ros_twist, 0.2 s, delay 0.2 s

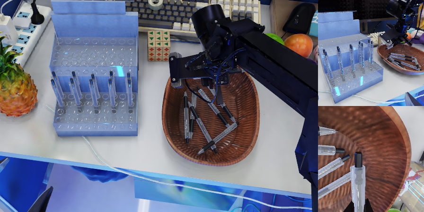R 515 -173 73, 44 -9 -89, 90 8 43, 9. L 216 185 185, 83 -55 -2, -55 -83 -1, 88. Camera -3 -1 724, 55 -5 -83, -4 -100 4

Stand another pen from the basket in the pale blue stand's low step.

right_twist: {linear: {x: 0.006, y: 0.003, z: 0.075}, angular: {x: 0.22, y: -0.21, z: -0.14}}
right_gripper: {position: 0.000}
left_twist: {linear: {x: 0.000, y: 0.000, z: 0.000}, angular: {x: 0.00, y: 0.00, z: 0.00}}
left_gripper: {position: 0.088}
